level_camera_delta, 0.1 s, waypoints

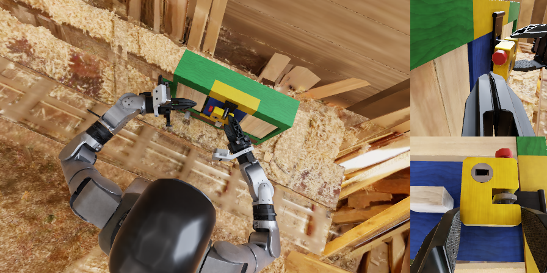R 181 669 211, -41 1 91, -2 -100 0, 50. L 72 651 252, 100 0 9, 9 0 -100, 0. Camera 857, 16 96 23, 99 -16 0

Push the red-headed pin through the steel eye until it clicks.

R499500500500499500457 L498500502501499500500
